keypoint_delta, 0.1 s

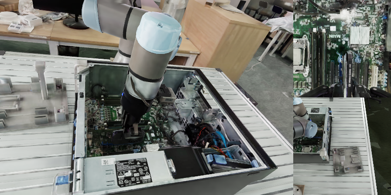R 36 410 318, -6 100 -3, 23 -1 -97, 17. Camera 491, 15 63 76, 97 -23 0

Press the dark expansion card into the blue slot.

R498500508506501473498500505
